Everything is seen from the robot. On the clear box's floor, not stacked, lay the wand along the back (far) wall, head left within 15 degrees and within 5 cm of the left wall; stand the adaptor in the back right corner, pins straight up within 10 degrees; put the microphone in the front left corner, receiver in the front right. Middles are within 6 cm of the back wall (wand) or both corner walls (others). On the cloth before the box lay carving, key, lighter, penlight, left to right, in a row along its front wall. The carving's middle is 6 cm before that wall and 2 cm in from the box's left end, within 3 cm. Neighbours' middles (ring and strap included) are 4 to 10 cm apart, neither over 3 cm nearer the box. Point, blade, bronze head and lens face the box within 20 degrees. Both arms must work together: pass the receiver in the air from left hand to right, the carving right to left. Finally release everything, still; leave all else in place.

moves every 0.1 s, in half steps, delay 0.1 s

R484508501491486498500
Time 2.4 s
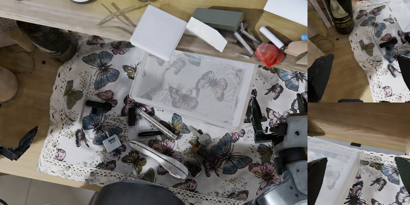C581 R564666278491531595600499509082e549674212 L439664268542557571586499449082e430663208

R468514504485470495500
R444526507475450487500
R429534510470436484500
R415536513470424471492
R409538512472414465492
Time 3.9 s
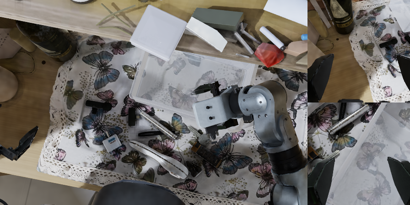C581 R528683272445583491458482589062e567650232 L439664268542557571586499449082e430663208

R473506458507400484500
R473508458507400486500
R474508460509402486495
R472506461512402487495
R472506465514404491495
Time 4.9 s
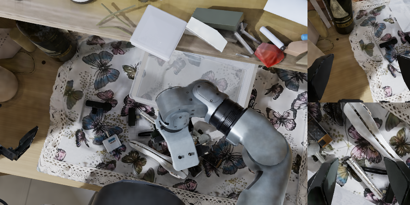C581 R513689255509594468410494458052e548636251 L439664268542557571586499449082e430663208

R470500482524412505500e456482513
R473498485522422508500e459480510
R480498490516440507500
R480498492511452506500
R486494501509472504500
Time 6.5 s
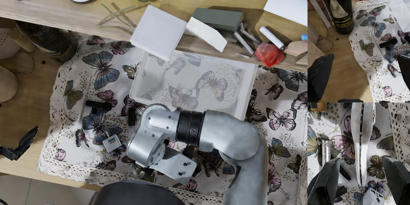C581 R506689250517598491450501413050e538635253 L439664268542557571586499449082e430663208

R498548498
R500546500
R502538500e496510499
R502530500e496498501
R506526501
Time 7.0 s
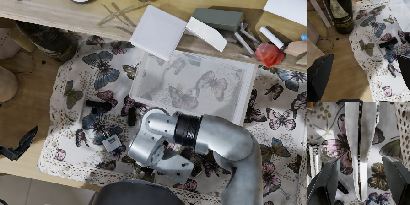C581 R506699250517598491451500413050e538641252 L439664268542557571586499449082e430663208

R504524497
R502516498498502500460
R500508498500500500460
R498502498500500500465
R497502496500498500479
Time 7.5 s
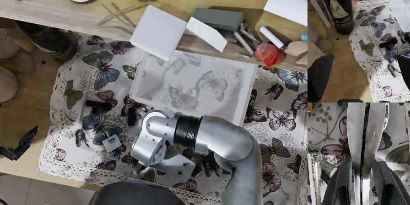C581 R507702250517598491449501414022e538642252 L439664268542557571586499449082e430663208

R495502495498500500479
R497502495498500500479
R497500496
R497500496
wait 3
R500484498
R500468498
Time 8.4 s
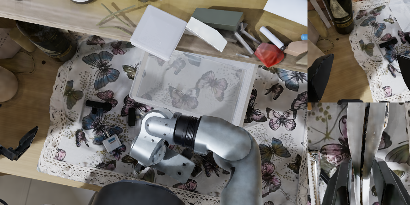C581 R506702250517598490450500413022e537641252 L439664268542557571586499449082e430663208

R500440500
R500424502
R501410506500510502490
R502404510498522502490
R507428525496544503490e519424494
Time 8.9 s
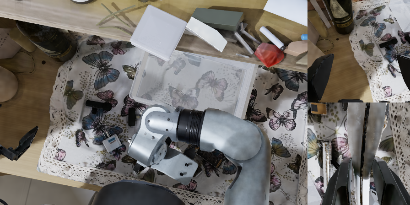C581 R507687251517598490448500415022e539629254 L439664268542557571586499449082e430663208

R509456533495562503490e523448491
R512482551495582505490
R515492562497594507490
R514494571499600506490
R517496572499604506490
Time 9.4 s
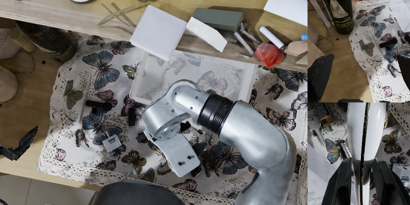C581 R511680260506598480412496453022e545620252 L439664268542557571586499449082e430663208

R517496574502604508490
R519496574504604507490
R519496576503604505490
R519494576503604505490
R519494576506606507490
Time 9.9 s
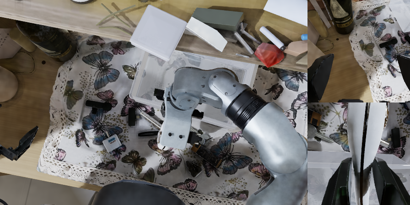C581 R515681273487598483404492528022e552620250 L439664268542557571586499449082e430663208

R524492577507606505490e523508491
R523494575507604505490e515510495
R522488577509604504490
R523484581513604504490
R524486579511606502490
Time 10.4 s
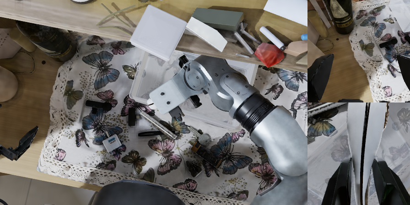C581 R521682288478598503459488590022e553622249 L439664268542557571586499449082e430663208

R521488575510598500490
R525488573512594500490
R524514560512574500490e466534515
R524542548510560500490e468552513
R519558535508536498490
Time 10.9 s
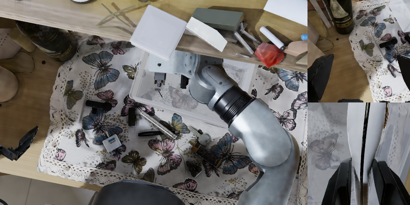C581 R522686297484597517514485598022e547626252 L439664268542557571586499449082e430663208

R518554529509518496490
R517542521507506496490
R510532518508500498490
R507520517508500498490
R507514515506500499490
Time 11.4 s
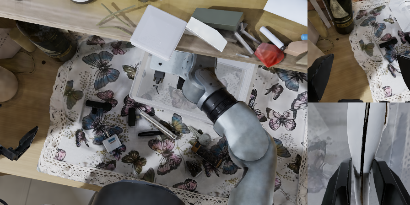C581 R524700299487597520526484595022e543636253 L439664268542557571586499449082e430663208

R507504513
R506498511
R507498507504498497520
R507498507504498497520
R505498505502498498515
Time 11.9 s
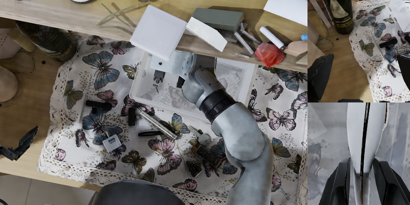C581 R524702300487597522527482595032e542638253 L439664268542557571586499449082e430663208

R505494505
R505496505
R503496504
R503496505
R500496502
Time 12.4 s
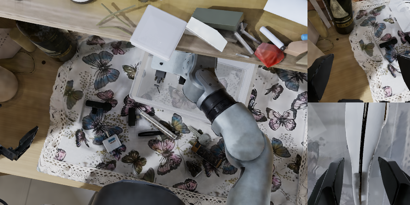C581 R524702300488597522526482595040e542638253 L439664268542557571586499449082e430663208

R500496502
hold
hold
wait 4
R502490498
R503480495
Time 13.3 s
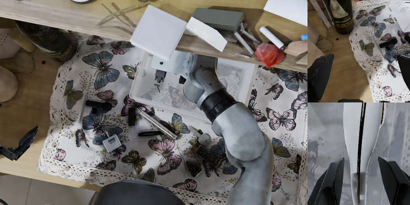C581 R524701301488597523525481595040e543637252 L439664268542557571586499449082e430663208

R502472491
R500470488
R497464486
R499458484
R497444476496490501500
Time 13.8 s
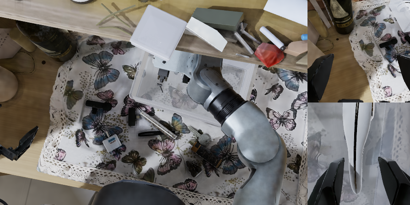C581 R526693299489597524525480595040e547631252 L439664268542557571586499449082e430663208

R493434467494480501500
R484450460489458498500
R479474455485440495500
R471492457482420491500
R471498459483410487500
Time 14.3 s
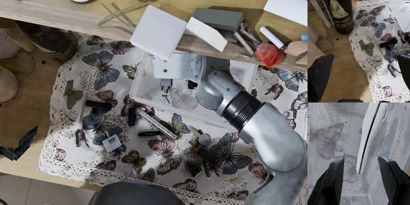C581 R525683293486598514500486599040e551624251 L439664268542557571586499449082e430663208

R471502459485404485500
R473502457486402482500e487508507
R473502457490402480500e483508507
R473500458492402481500
R473500458494402481500
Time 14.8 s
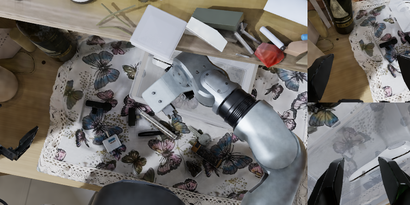C581 R519682285498600495429502570040e548623252 L439664268542557571586499449082e430663208

R473500458498404478500
R475500458502404477495
R475502456503404477495
R475504456506402478500
R473504457508402480500
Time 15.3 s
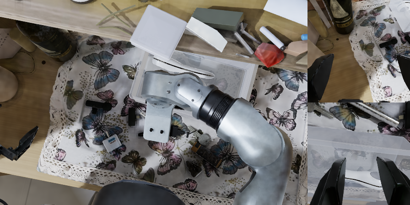C581 R513681279515599502402514513036e543621253 L439664268542557571586499449082e430663208

R473504457511404484500e477474498
R473504457513404485500e479476498
R475506456516408487500
R475508456514412489500
R476516464513426493500
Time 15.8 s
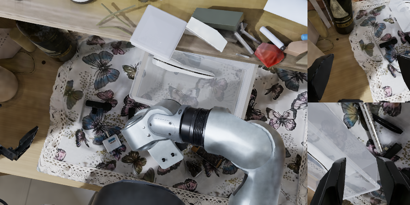C581 R505681270516595527422530444036e538617253 L439664268542557571586499449082e430663208

R478526470511438496500
R486540480506462499500
R491550487502480500500
R499538494
R500518498
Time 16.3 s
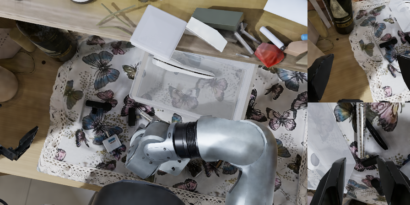C581 R502688266509593536443535426036e537620253 L439664268542557571586499449082e430663208

R500506498
R499506496
R499506496
R499506496
R497504496
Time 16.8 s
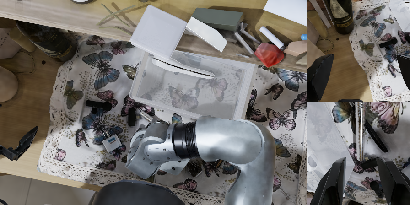C581 R502688266509593537443535426036e537621254 L439664268542557571586499449082e430663208

R498502498
hold
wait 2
R498518509
R494534520
R497544527
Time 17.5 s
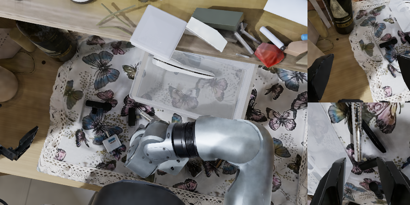C581 R501690267508593535441533426036e536623254 L439664268542557571586499449082e430663208

R504544528
R509536523
R508530519
R507524515
R508522511
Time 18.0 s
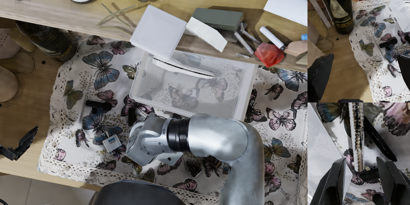C581 R500699271508593536440533427036e534628254 L439664268542557571586499449082e430663208

R507512507502498498464
R507506503502498498464
R504502501500498498480
R504502501500498498486
R506502499499498496486
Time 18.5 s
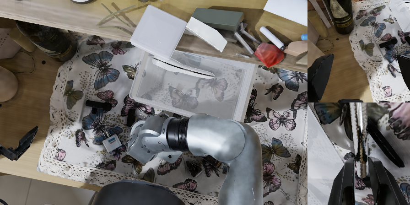C581 R501701272508593536441533427015e534630254 L439664268542557571586499449082e430663208

R504500501500498498486
R504500501
R504502499
R504502499
R504500499
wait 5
R505486497
R509470492
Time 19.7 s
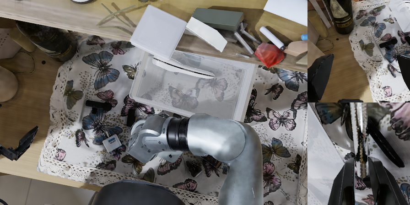C581 R501701272508593536441534426014e535629254 L439664268542557571586499449082e430663208

R506446489
R501430484
R505406476
R508390470
R523390463498510502490
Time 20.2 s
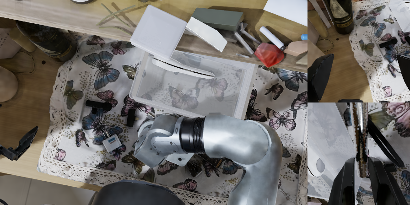C581 R507684270510592537441536428014e542618252 L439664268542557571586499449082e430663208

R536400458496522503490
R561436457496546503490
R576464460497566505490
R590488461499584504490
R601494465500594502490
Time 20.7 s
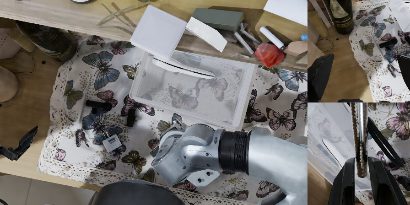C581 R524670263522593530419535453014e554607243 L439664268542557571586499449082e430663208

R605498466500598502490
R609502466500598502490
R602506467500592500490e549496439
R594510471500584500490e538498443
R573538477500566500490
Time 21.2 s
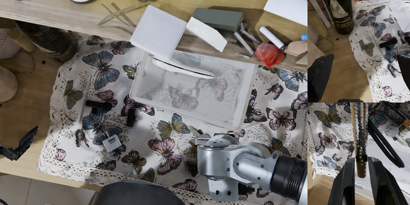C581 R549670255537593509408535517014e568608232 L439664268542557571586499449082e430663208

R558566482500554500490
R532590498502530498490
R514600507505514497490
R505590513508504498490
R503574516510504498490
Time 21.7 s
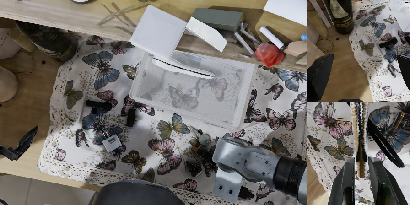C581 R556690250538593496414536536014e570615234 L439664268542557571586499449082e430663208

R503554516510504498490
R501544514508504500490
R501530514508502500490
R500524512506502499490
R500514510
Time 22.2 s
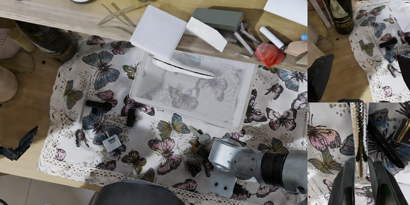C581 R557699251539592498415537537014e568622238 L439664268542557571586499449082e430663208

R498508509
R497504507505502503523
R497504507505502503523
R499502504502502502517
R498502502
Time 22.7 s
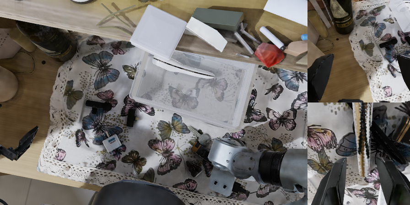C581 R557700252538592499415536538035e568623239 L439664268542557571586499449082e430663208

R499500504
R499500504
hold
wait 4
R498484500 L521502514497510505500
R498468500 L540504527496520509500
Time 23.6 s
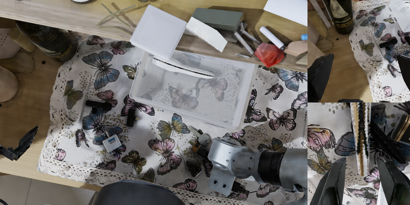C581 R557700253538592500415535539036e568622238 L440664268543557570586500448082e429662211

R498448498 L570510543493532514494
R498436492 L586516552489540518494
R487430498487504515500 L604520563489550525492e476458605
R476430503477508527500 L613526567489554527495e489448617
R462448514467518548500 L620532570489558527492
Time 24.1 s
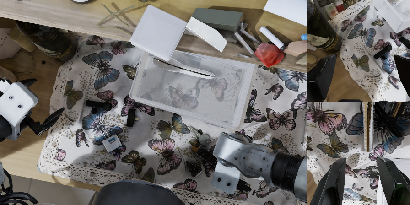C581 R556687254535594498415532542036e569615235 L456664280551566556567510426073e425657226

R451462522461524561500 L620534570492558530494
R444466536462534573500 L609538564496556531493
R437464543465540579500 L599542556496556531495
R438460547472548581500 L574544534497558535494
R439454553477552580500 L553540518500562539500
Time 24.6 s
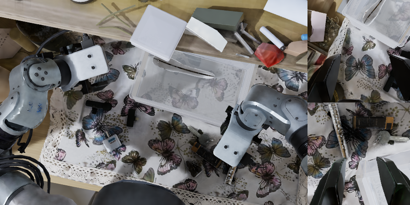C581 R546682260480592466420505560036e568618236 L484668296556578529519521404061e432645252

R442452557483556579500 L528540486500568543495
R442450559487558576500 L514532471503574544500
R447448560488562574500 L508526458506578548495
R449448559490564573500 L507522456511582547500
R453450560490568569500 L505522454518582547495
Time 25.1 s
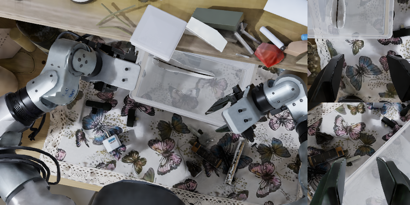C581 R535677267428564473454485587036e569628238 L487676290538592504465518408054e438640259

R455450560489570566500 L507520452524584546500e517472515
R462454553489562557500 L509518453529584543495e517470515
R466460546490556551500 L509522451533584542500
R477468537494544540500 L509524451538582537494
R484472530496536531500 L511518455543582532500
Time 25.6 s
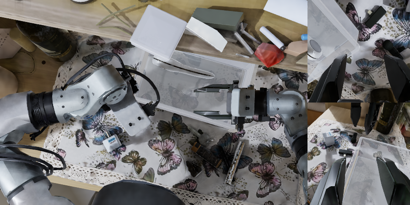C581 R524670276404526509505486599036e572633234 L488682279507600506413509451046e441636262

R492478520500520518500 L511516463544572524500
R498482513502510508500 L512516469540564516500e521490512
R504486509503506504500 L513522481530542508500e518492511
R504488507 L508532490519526504500
R504490507 L506524499510510500500
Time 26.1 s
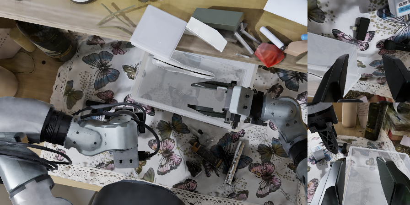C581 R522669278403517520518489598036e573634233 L489689271499595530400500498043e445637264

R504490507 L505506505508504498500
R504490507 L507494507505502497500
R501492506 L509494504504504497500
R501494504 L509494504
L507492505
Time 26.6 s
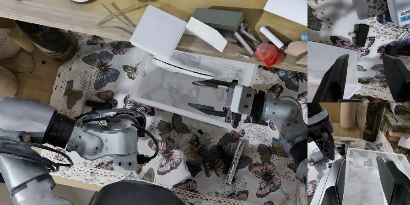C581 R522668279403516521519489598036e573634233 L489690271499595531400499499043e445638264

L505492505
L505496503
L502498502
L502498502
L502498502
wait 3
L502518508502508500500
L503536514502518500500
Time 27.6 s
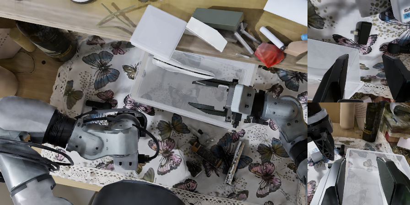C581 R522667279404516521519488597036e573634233 L490690272501594533400501501043e446638264

L497552517500518502500
L495554517498512502500
L495546515498506502500
L496538511
L498530509
